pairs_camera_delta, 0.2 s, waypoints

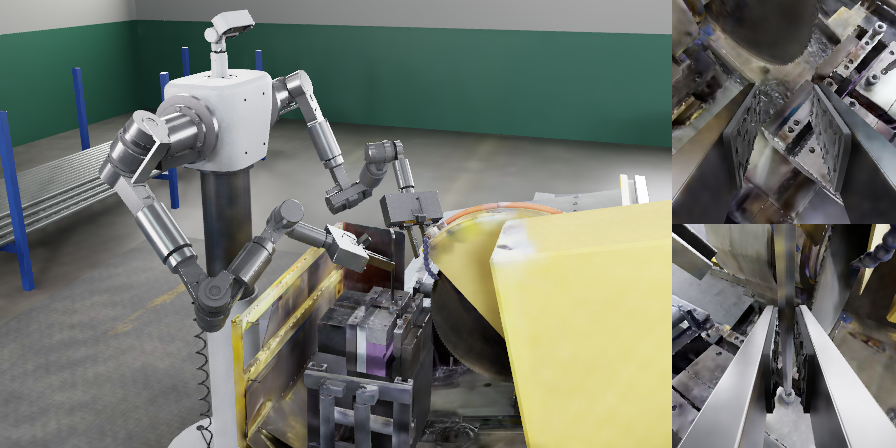R 135 106 1824, 88 34 33, 21 34 -92, 8. L 240 79 1942, 20 93 -31, -93 8 -35, 28. Camera 868, 0 -94 -34

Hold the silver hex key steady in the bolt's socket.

R: position x=+0 y=+0 z=+0 grip=-8 | L: position x=-20 y=+22 z=-33 rotation rx=-3.9 ry=+6.8 rz=-1.1 grip=-1
